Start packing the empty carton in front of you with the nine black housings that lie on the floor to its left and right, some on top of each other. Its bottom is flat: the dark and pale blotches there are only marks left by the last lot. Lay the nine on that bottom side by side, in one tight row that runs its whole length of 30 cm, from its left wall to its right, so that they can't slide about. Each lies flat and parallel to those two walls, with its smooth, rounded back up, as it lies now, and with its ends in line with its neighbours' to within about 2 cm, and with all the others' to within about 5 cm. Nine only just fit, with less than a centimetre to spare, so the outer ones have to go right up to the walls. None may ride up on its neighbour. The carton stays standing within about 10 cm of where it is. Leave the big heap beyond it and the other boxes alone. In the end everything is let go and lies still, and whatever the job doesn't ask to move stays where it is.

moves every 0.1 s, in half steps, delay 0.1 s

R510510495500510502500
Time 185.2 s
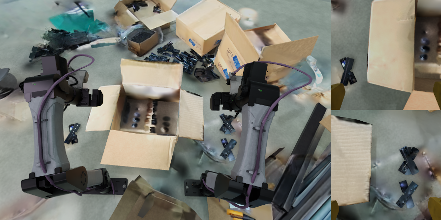C560 R565643337497588547599508492094 L425645347498591542600501503094

R519520489500520504500
R546550469496540506484
R567570449495560508484
R588598432493576511475
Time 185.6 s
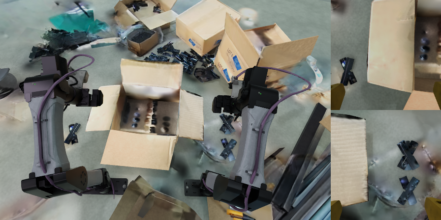C560 R568650334499590544598510481083 L425645347498591542600501503094

R599618425491586511483
R588632436489574509483
R573636453488560505491
R545626479488536503495
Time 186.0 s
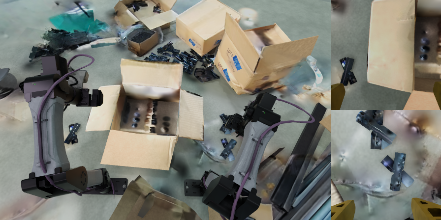C560 R581671319509595531580512442057 L425645347498591542600501503094

R528616494490520501500
R516590503490510501500
R510570501492506501500
R508538501496504500500
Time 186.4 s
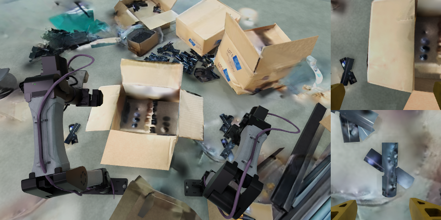C560 R583690315507597521574509433055 L425645347498591542600501503094

R504518500
R502508498
R500506496
R500506494
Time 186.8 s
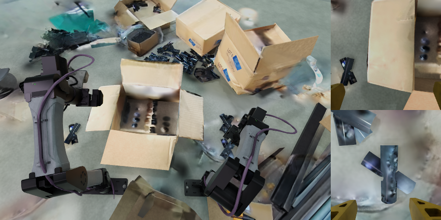C560 R584693316508597521573509433055 L425645347498591542600501503094

R500506494
R497506492
R497506492
R500504494
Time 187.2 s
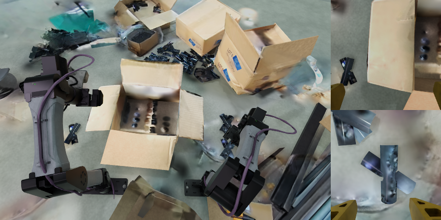C560 R584694316508598521573508432055 L425645347498591542600501503094

hold
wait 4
R502512502496500502500
R506524506
R508558503488502507500
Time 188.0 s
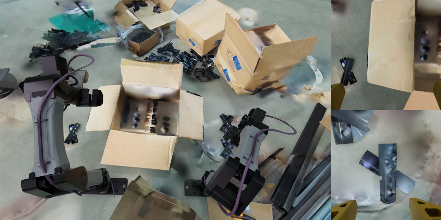C560 R584695315507598519573508432055 L425645347498591542600501503094

R510584503485502511500
R506592500481502513500
R506584502483502513500
R506554506492500507500
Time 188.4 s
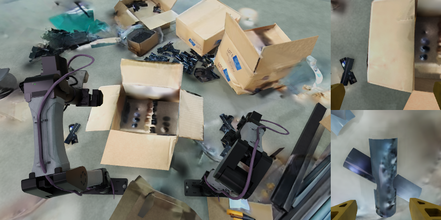C560 R584708314499600507571506430055 L425645347498591542600501503094

R506534506498500502500
R502518504
R500516502
R498514500
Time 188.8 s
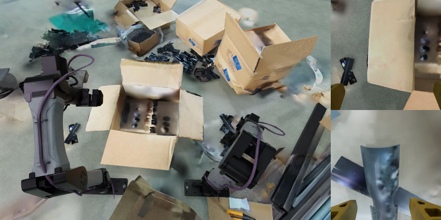C560 R585713314498600505571505429055 L425645347498591542600501503094

R498510498498498502500
R498506500
R498504500
hold
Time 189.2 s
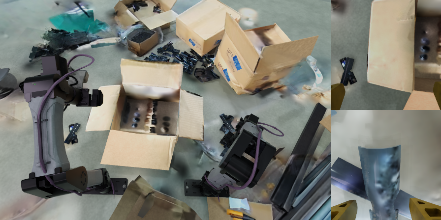C560 R585715314497600505570505429055 L425645347498591542600501503094

hold
hold
hold
hold
R500500502500500500467 L486508503500506506500
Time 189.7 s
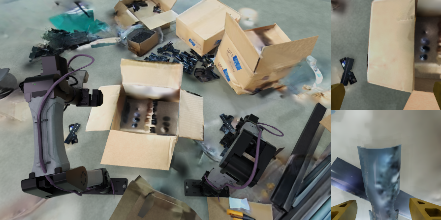C560 R585715314497600504570505429055 L425645347498591542600501503094

R500500502500500500467 L472518506501510512500
R500500500500500500482 L434550505496518524484
R500500500500500500491 L402572501490522533484
R498498498498500500491 L365600495483526537475
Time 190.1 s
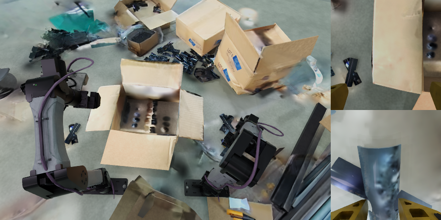C560 R585715314497600504571505429031 L419651347495592539600505499083

R496494496498500502491 L345616495479532540483
R493470492502500498490 L337634495474534534483
R493446490506500496490 L341644495470534526491
R485400491513500491490 L371634497473528516495
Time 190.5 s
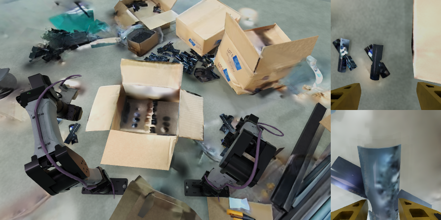C560 R584714314497600504571505429031 L396673343485596525598518489057

R482366497521502485490 L400622497476522508500
R459340511529498484490 L442594498484516503500
R433332521533494486490 L470572496488510499500
R396348535534486494490 L490540495494506498500
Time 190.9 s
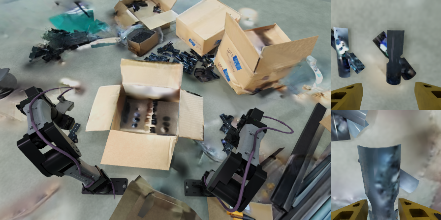C560 R582694316506598519573508432031 L381694342485598513596517479055

R373364547534482502490 L498520494
R355402554527478510490 L499510492
R352428558521476515490 L499506492
R350458558513476517490 L501504490
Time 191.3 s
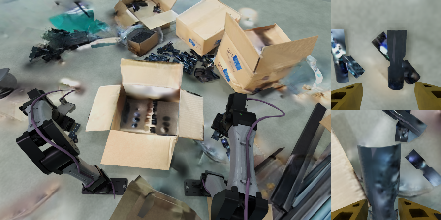C560 R561673326503593537584518449031 L381697342485598512596518477055

R350476562507476518490 L501504490
R352486566505476516490 L501504490
R351484572507476514490 L503504490
R351480574509476511490 L503504492
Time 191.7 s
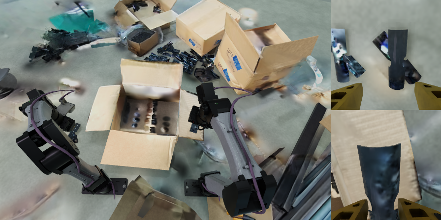C560 R536672335489593534592523467031 L380697342484598512596518477055

R349476575511474511490 L506504494
R366478565511476509490 L504504496
R384478556511480507490 L504502498
R417480542509486507490 L504502498
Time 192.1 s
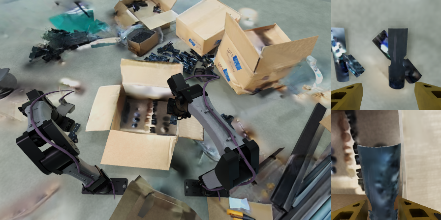C560 R513673345481593531595525483031 L380697341485598512596518477055

R442480530509492507490
R469480518508498505490
R481480511508500505490
R485480511508500505490
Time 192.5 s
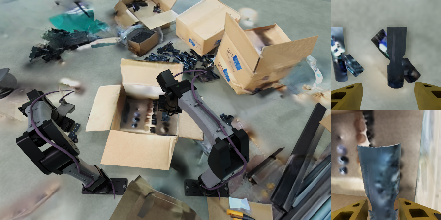C560 R505672349479593530596525488031 L380697341485598511596517477055

R489482511506500506490
R489482511506500506490
R489482511506500506490
R490486507506500506490
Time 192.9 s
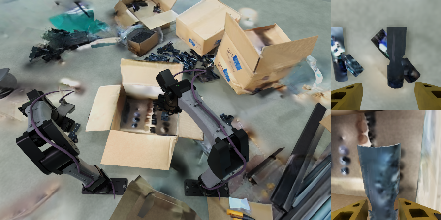C560 R505672349479593531596526488031 L380697341485598511596517477055

R492490505
R494494502
R498494500
R500496498
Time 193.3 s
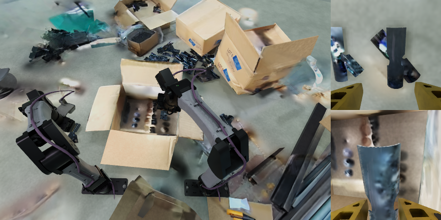C560 R504671350477592533595528489031 L380698341485598511596517476055

R500496498
R500496498
R502496498
R502496498
R502496498
R502498498
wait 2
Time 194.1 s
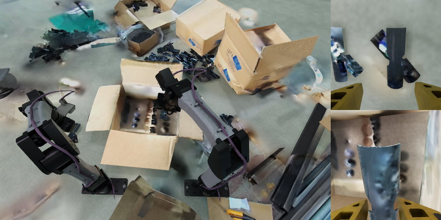C560 R503670350476591534595529489031 L381698341485598511596517476055

hold
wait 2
R512518495493504486490 L498512500496500498500
R521532491486506477490 L498526500494500496500
R531566488473510454490 L498558498487500489500
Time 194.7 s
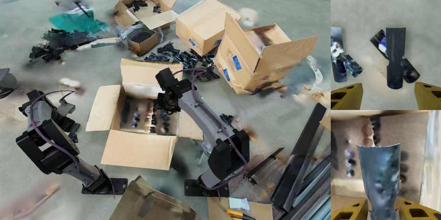C560 R504670350478591534595528489031 L381699341486598510596516476055

R539598489461514434490 L496580496481500485500
R540636493452514421490 L496584496481500485500
R543658491448516415490 L494576498485500487500
R538658493457512429490 L490544503494500494500
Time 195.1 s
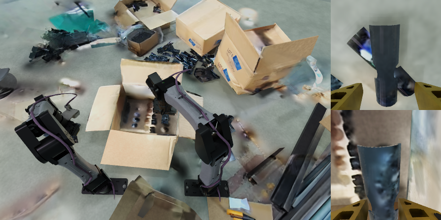C560 R505685350504598517598499482031 L382712339496600498597503475055

R532646496468510442490 L488524507
R528610492481506463490 L489510509
R520582497490502477490 L491506509
R518550495495500484490 L492506505
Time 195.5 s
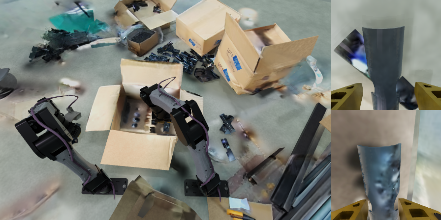C560 R506707350528596500594473481031 L381717339498600496597501476055

R519538491493500484490 L496506500
R521530485491500485490 L498506500
R521526485491500485490 L498504500
R523522482491500485490
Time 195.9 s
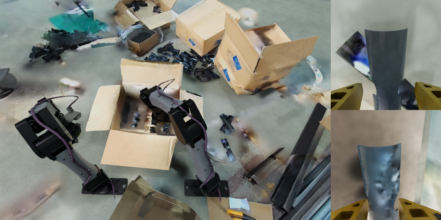C560 R506710351528596501594472480031 L381718339498600497597502476055

R523520484491500485490
R523520482489500485490
R521520485489500487490
R519516485491500487490
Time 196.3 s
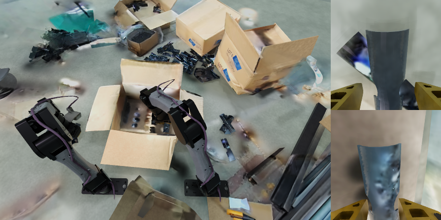C560 R507712350530595500594471480031 L381718340497600497597502475055

R517506487493500490490
R511498489496500494490
R508498493
R504498496
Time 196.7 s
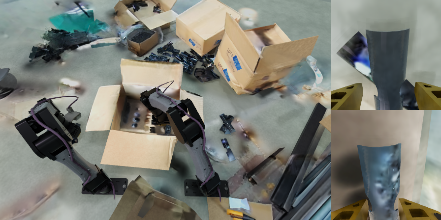C560 R509713349534594497592466481031 L381718340497600497597502475055

hold
hold
hold
hold
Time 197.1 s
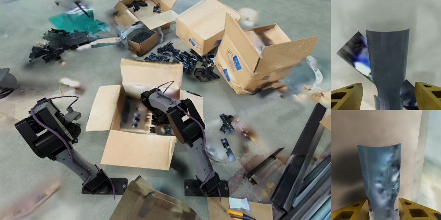C560 R509713348535594497592465482031 L381718340497600497597502475055

R498498502500500500514 L500500498498500500466
R498498502500500500507 L500500498498500500466
R498498502 L500500498498500500482
R492498505 L502502496498502498490
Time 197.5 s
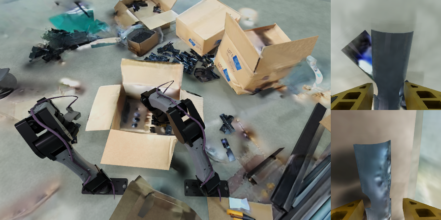C560 R510713348536593497591464482039 L380718340497600498597502476032

R485480509509498507500 L504500496498502498490
R477462514515498509500 L504496496498502498490
R473420516527494516500 L504472494502500502490
R469378518540492523500 L505448492504500506490
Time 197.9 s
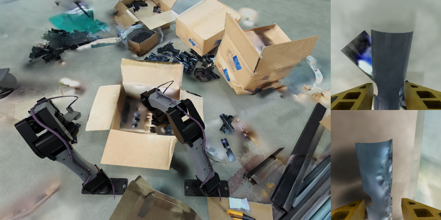C560 R509712348535593498592465482038 L381718340497600498597502475032

R481336517550490529500 L505402492513500511490
R495322514552486528500 L504358494521500519490
R526342500546482523500 L500322498530500526490
R549368489537476515500 L498310502534500530490
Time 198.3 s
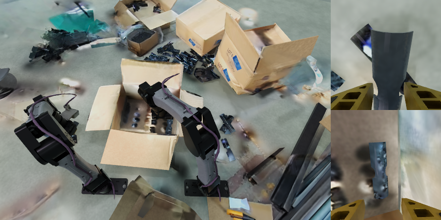C560 R506688349521596520597483481038 L381706339493600503597508475032

R586410470521472511500 L494322506532500528490
R610436464513468509500 L494340504530498526490
R631466457505466510508 L496378502521498519490
R631480453501460514508 L498406502517498515490
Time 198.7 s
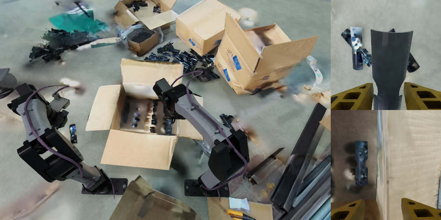C560 R522674341512595530599490490039 L380682340480596518594524477032

R627488453503456514513 L504438502515496509490
R625490455507454514509 L510454503513494507490
R627500459510454503509 L541460509516488503490
R632508463512454493505 L569462517518484497490
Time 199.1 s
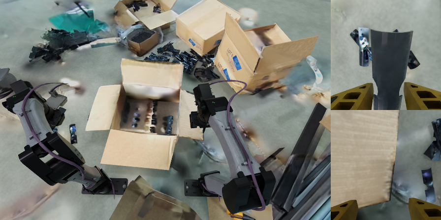C560 R548673331504596528600496499054 L381676340478595521594526479032

R636536465503454486500 L612468524521482491490
R640560468495458480500 L638470529521480485490
R626580473487462485500 L654474529521478479490
R611590478485466489500 L659474531522474476490
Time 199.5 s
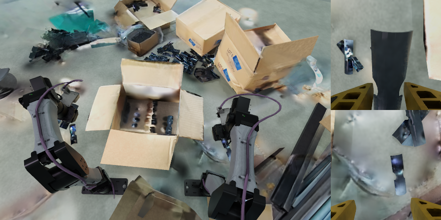C560 R572681320506597522599492507058 L399674344483595525596522482032

R580572493492474495500 L659478531520472473490
R556550500498482496500 L659478531518472471490
R533520512506486496500 L657476533514472469490
R517506517508490497500 L657476533512472469490
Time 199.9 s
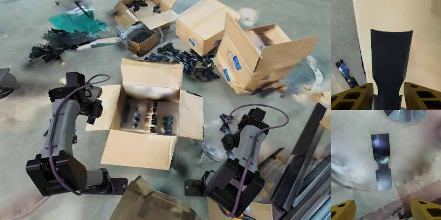C560 R584693314505599511599494515058 L426674350494596529598511486032

R509500515508494497500 L651476536510476471490
R507500514508496499500 L643474540508478471490
R507500514508498499500 L613472538508480477490
R505500514508498499500 L589470536511484481490
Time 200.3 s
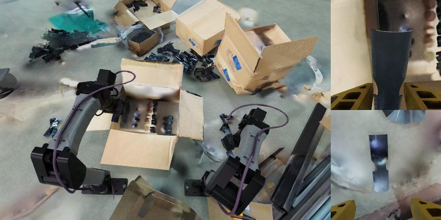C560 R585693315505599511598493517058 L451675353504596527599499490032

R505500512508498499500 L554468528513488489490
R503500508 L532468524514492493490
L517468521514494495490
L511468521514494495490
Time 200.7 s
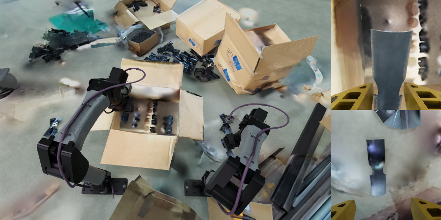C560 R586693316505599514598492518058 L459675355507596526600494493032

L509470519514496497490
L509470517514496497490
L509470517514498497490
L509470517514498497490
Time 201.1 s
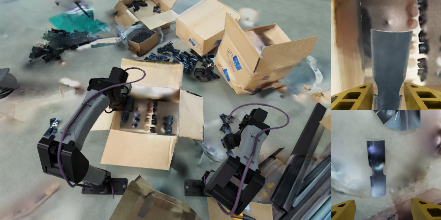C560 R586693316505599515598493518058 L459674355507596526600494494032

L507474516514498497490
L505482510510498497490
L502488504506498498490
L500490502
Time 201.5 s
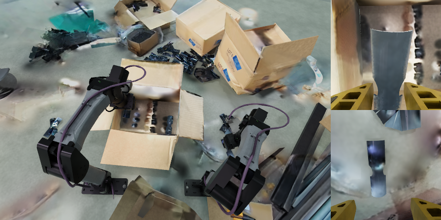C560 R586693316505599515598493518058 L460672357509595530600493495032

L498490500
L498490500
L498494500
hold
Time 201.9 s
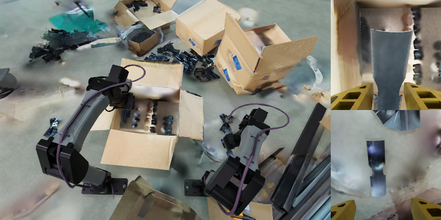C560 R586693316505599515598492518058 L461671357509595531600492495032

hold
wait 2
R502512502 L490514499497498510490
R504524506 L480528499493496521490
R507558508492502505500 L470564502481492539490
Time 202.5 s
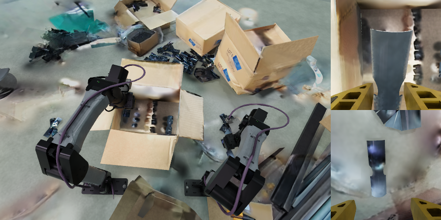C560 R586694316505599515598493518058 L460670358508594532600493496032

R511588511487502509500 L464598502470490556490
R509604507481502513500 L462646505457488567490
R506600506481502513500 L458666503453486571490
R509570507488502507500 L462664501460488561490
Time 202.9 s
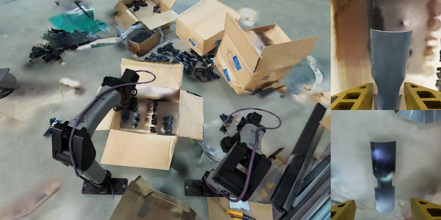C560 R585707315497600505598502518058 L457686360484597519599517497032

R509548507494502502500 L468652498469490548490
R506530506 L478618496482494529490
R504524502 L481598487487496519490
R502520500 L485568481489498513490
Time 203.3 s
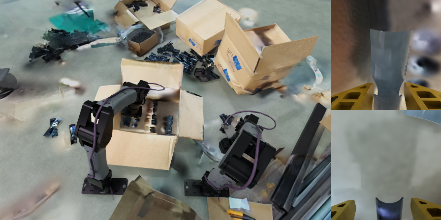C560 R586715316495600502598505518058 L454709361464593505593536496032

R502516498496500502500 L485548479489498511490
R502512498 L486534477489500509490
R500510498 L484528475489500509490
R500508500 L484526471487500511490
